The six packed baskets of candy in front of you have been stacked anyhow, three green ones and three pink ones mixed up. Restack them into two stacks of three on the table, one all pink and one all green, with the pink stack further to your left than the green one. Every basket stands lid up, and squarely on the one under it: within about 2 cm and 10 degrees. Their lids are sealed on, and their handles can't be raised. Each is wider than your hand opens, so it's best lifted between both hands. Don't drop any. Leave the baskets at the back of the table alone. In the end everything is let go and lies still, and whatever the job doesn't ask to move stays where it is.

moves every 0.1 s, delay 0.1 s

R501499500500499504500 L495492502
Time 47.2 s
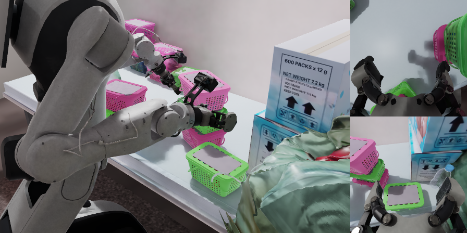C529 R539633495575526561563500423120e433607405 L503665609553583516533498406120e395623572

R502498501500498508500 L491484504
R507497503500497511494 L487474506
R511499505500496514494 L484469506
R510497504500497508500 L490479505
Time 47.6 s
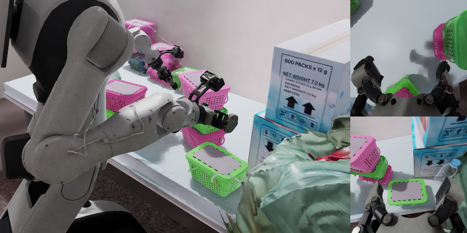C529 R540634495568537564565511425117e437609405 L499658610553584516533497406120e393623574

R509492505500497508495 L492479504500500500500e492494517
R508494508500496515500 L488474502e491492522
R509483511500496515493 L490469504500500501495
R506479513500495515495 L493471501499500501495
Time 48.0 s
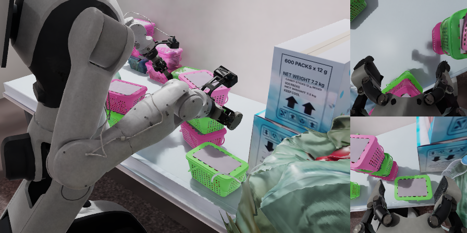C529 R542633498555550567565524428110e448614406 L494649611552584515533497406120e390620580

R499475516501495515492 L498472499499500500495e499489526
R495474517501496515494 L500474497498500501500e492477547
R491476520501495515491 L502479494498501503500
R490478522500495516493 L505481493499501503500
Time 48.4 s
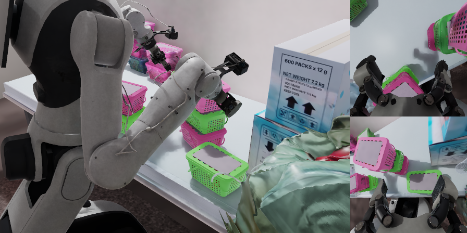C529 R539624504537561570562540433101e467617410 L493639609550586511534493406115e390615592

R495482526500495516490e559487507 L510483488498501503495
R500484530501494515493e560482508 L513485485497501503495e516467540
R503489531499495515488 L518489482495501505494e525467535
R502490535499495516491 L522491481495501506500
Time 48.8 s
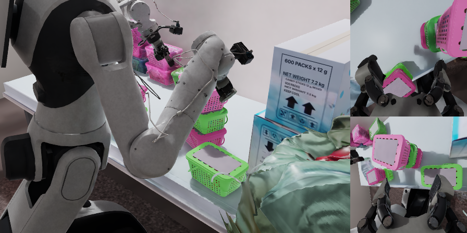C529 R536618515515568572554555437089e488614415 L497633603546589505533488406110e394603608

R502491525501497509495e532487514 L516494489497500503500
R502494523501498507490e526485509 L518496487496500503500
R501499526499497510490 L522498479493500506500e535479512
R500498529500497511494 L525496478493501506500e538477511
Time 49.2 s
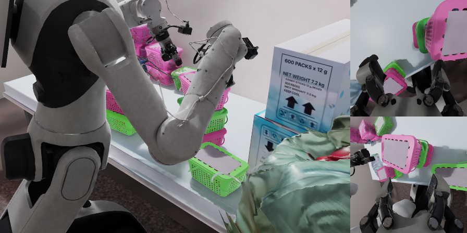C529 R536616526500569573547564439076e501610423 L504631595540592498534483407107e405595614

R500500528500497510489 L526494480493501507493
R500503526500497508490e519488515 L526495478491500508493
R499503523500498507494e518486509 L524495480491500507495
R502503511499500503500 L514497491496500503500
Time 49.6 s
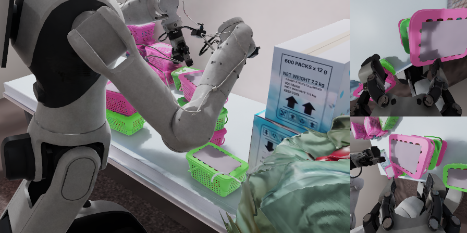C529 R536616537488567573540570442064e508608432 L514630586530594485535475410101e421588616

R501505508499500502492 L511496493496500503500
R500507508500499502492 L511495489494500505500e519484500
R500507508500499502495e507492498 L512494490494500505500e519483500
R500506507e508489495 L510495494496500504500
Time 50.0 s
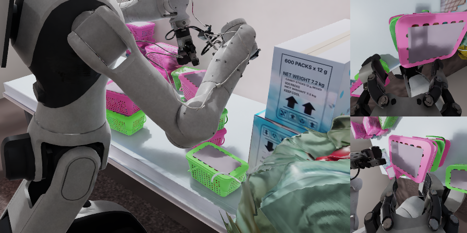C529 R536618541484567572538572442057e511606434 L519628581524594477536469412100e428584616

R501506503499500501500 L507497495497500503500
R500505502500500501495 L505497494496500503495
R501504502500500500495 L504497496496500503495e507485503
R500505501e504494496 L503496497497500503500e506483504
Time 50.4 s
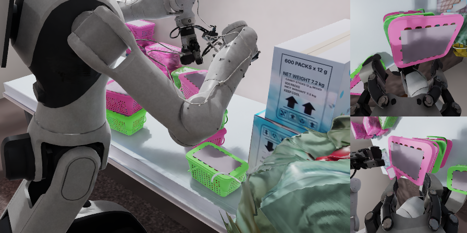C529 R536619542484567572537572441054e512604433 L521627578520594472538467414099e433581615

R500505501e504493495 L503496501
R501505500 L503496499498500502500
R500504501 L503497496497500502500
R500503500 L503498498e504489502
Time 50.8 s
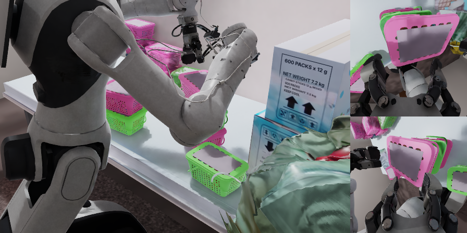C529 R536621543484567572537572441052e513602432 L522625577516593468539464415096e435576615

Le501489503
L500500504
hold
hold
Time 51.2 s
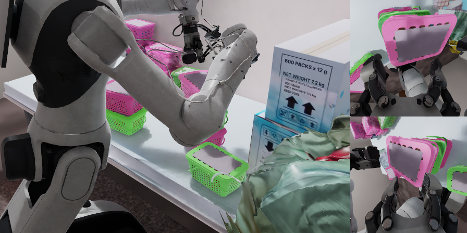C529 R536622543484567572537572441052e513603432 L522624576516593467539464415096e436574616

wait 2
R501512500 L500511503
R501523499500501501500 L500523505500501501500
R499530499 L499530503
R498529500 L500530500e500502499
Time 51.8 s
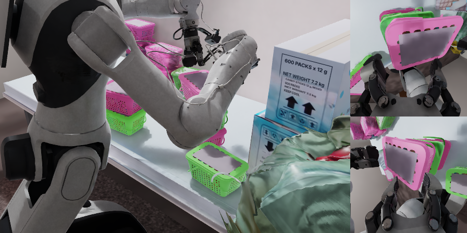C529 R536628543484567573537572441052e512604431 L523630578515593467539464415096e436575615

R497521504 L501522495e501497500
R496513507 L501514496
R495505511 L504505492
R494501512 L505501488
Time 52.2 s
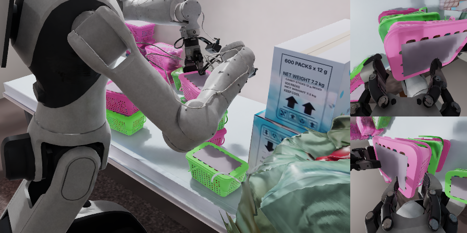C529 R535635545484567572536572441052e510607432 L524637576515593467539464415096e437576615

R494498513 L505500488
R495498513 L505500488e507492498
R494491511 L504492489e506487501
R491483510 L502484489
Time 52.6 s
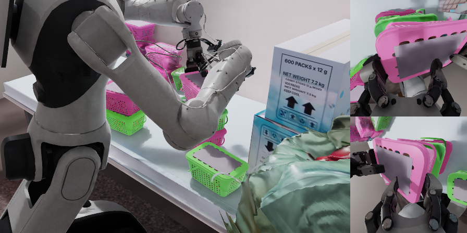C529 R535636548486568572535571439053e510607435 L525638574515594468541465416097e439574614

R491473508502497500500 L501475489498502499500
R491465507502497500500 L501469489498502499500
R491473507503497500500 L502478489498503499500
R492485507503497500500 L502489489498503498500e503492500
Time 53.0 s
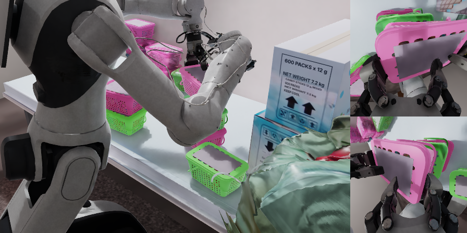C529 R535629549486569571535570438054e512605437 L525630574515594469541466415098e439570615

R490492506502497501500 L500496488498502499500e502495500
R490492506502497501507 L500496489
R490492506503497501500 L500496489498503500500
R490493506503497501500 L500496489498503499500
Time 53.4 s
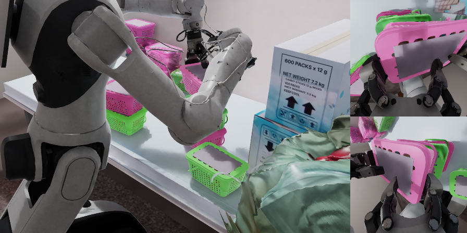C529 R536628549486569571535570438055e513605437 L526629574515594469541465415098e439568615

R491493506502497501500 L500496488
R491493506502498501500 L500496488
R491492506502498501500 L500497488
R491492506502497500500 L500497489
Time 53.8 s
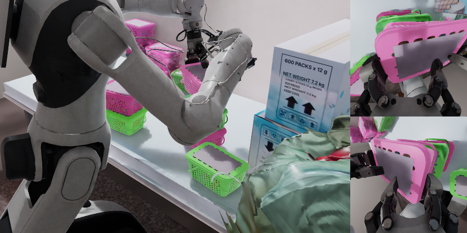C529 R535628549486569571535571438055e513605437 L526629574515594469540465415098e439568616

R483492514503495500500 L491497496498500500500
R475493522503493500500 L481497503498498500500
R468493528502491501500 L474497508498496500500
R467493530502490501500 L472497510498495499500
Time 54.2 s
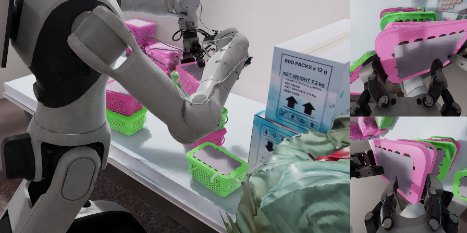C529 R531628553483569571537571440055e513605440 L521629578516594470544466417098e434568619

R466493530502490501500 L471497510498496499500
R465493529502490501500 L471497510498496499500e466494513
R465492529502490501500 L471497510498496499500e466492512
R463492530503490501500 L470497511499496499500
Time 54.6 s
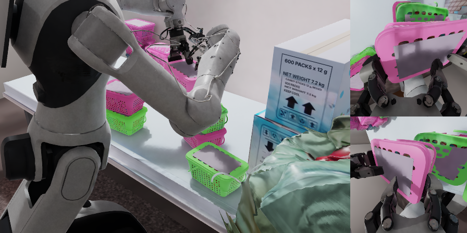C529 R522628562477569568543571443055e513606448 L509630586519594471552465422098e420567624

R473492520503493500500 L482498503
R472492519502493501500 L481498501499498499500
R466492522502492501500 L475496504499497499500
R460492525502490501500 L468497507498496499500
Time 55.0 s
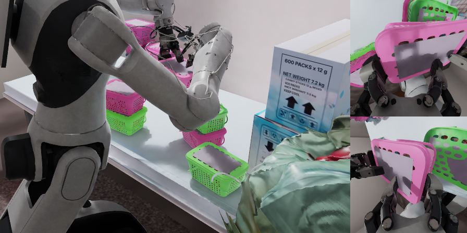C529 R514629570472569567547571447055e513606455 L499630592521594473558466426098e408565627

R471492517502493501500 L481497500
R470492516502493501500 L481497499499499499500
R464493518502492501500 L475497501499498499500
R457493521502491501500 L468498504498497499500
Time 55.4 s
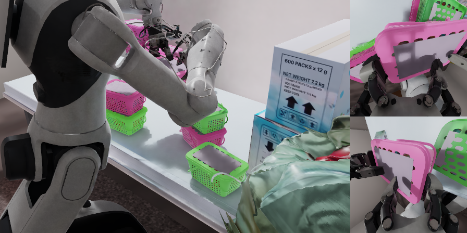C529 R505629576467569565550571450055e512606462 L488630597523594475563466430098e396563627

R469492515502493501500 L481497499
R468492513502493501500 L480497497499499499500
R462492514502493501500 L474496497499498498500
R455492515502492501500 L467497499498498499500
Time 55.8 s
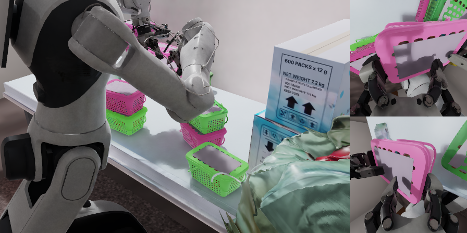C529 R495629581463569562553570453055e511606467 L477630601525594476567466434098e384559626

R467492511502494502500 L480497496
R467492510502494502500 L480497495499499499500
R461492511502493501500 L474497496499498498500
R453493512502492501500 L466498497498498499500
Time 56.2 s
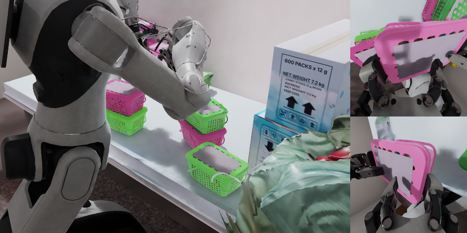C529 R485629584460569560556571456055e508606472 L466630604526594478570466438098e372553622

R465493508502494502500 L480499495
R466493508502493502500 L480499495498499499500
R461493510502493501500 L474499496498498498500
R454493512502492501500 L467500497499497499500
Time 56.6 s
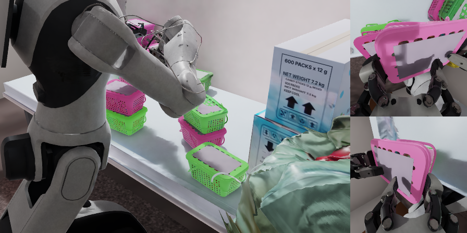C529 R474629587457569558558571460055e505607477 L455630606528594479573465442098e362545616

R466493508502494502500 L480499494
R466495508502494502500 L481500494498500499500
R461497510502493502500 L475502496498499498500
R461496508502493501500 L476503495498498499500
